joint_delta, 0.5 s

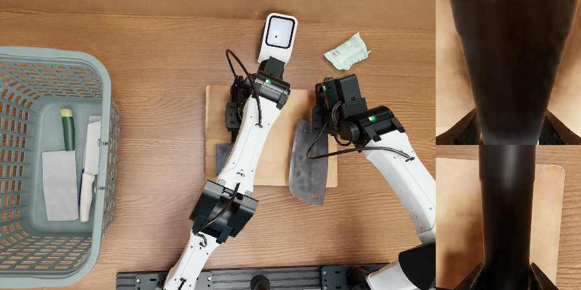R joints 19 119 96 -54 13 16, 441 -144 100, 26 -14 -95, 0 -99 14, 31. L joints -23 146 135 -87 -3 -22, 423 77 62, -12 10 -99, -1 -99 -10, 40. Camera 296 205 851, 9 -9 -99, -1 -100 9

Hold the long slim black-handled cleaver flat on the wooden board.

R506511462526520489469 L497496521508510509460
